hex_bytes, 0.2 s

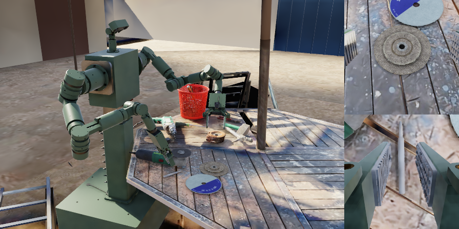R -8 781 1439, 37 90 24, 53 0 -85, 24. L 236 667 1614, -13 64 -75, -98 1 17, 83. Camera 861, 0 34 94, 100 0 0

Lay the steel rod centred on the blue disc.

7F77FF80A800800800B25800800800800800800000
